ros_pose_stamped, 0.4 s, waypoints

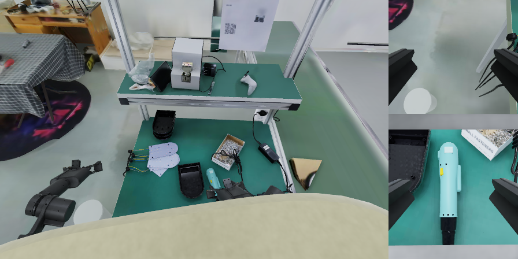R 411 -167 104, 61 6 -79, 10 -100 0, 78. L 596 410 116, 75 0 -67, -1 -100 -2, 78. Base. Head -8 51. Camera 117 -8 878, 62 -9 -78, -15 -99 0
right_pose: {position: {x: 0.4107, y: -0.1665, z: 0.1040}, orientation: {x: -0.945, y: -0.046, z: -0.324, w: 0.017}}
right_gripper: {position: 0.0776}
left_pose: {position: {x: 0.5957, y: 0.4096, z: 0.1157}, orientation: {x: -0.913, y: 0.007, z: -0.408, w: 0.005}}
left_gripper: {position: 0.0776}
base: {forward: 0.0000, left: 0.0000, turn_left: 0.000}
head: {pan: -0.139, tilt: 0.888}

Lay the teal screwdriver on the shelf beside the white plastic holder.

right_pose: {position: {x: 0.4031, y: -0.1524, z: 0.1076}, orientation: {x: -0.945, y: -0.046, z: -0.324, w: 0.017}}
left_pose: {position: {x: 0.5957, y: 0.4090, z: 0.1154}, orientation: {x: -0.913, y: 0.007, z: -0.408, w: 0.006}}
base: {forward: -0.0004, left: 0.0000, turn_left: -0.001}
